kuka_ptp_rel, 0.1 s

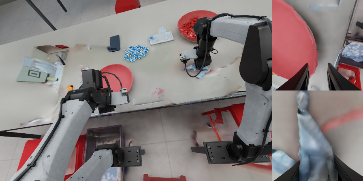R joints 5 128 97 -59 1 -80, 423 -209 13, 1 -2 -100, 99 -10 1, 41. L joints 1 68 43 -47 -3 85, 243 252 84, 31 5 -95, -94 -11 -32, 33. Camera 27 36 603, 44 16 -89, -5 -98 -20

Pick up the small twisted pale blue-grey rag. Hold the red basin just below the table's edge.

R: GRIP(36.7)
L: PTP_REL {A1 -0.04, A2 1.02, A3 -0.95, A4 2.04, A5 -0.03, A6 -0.08}
L: GRIP(34.0)
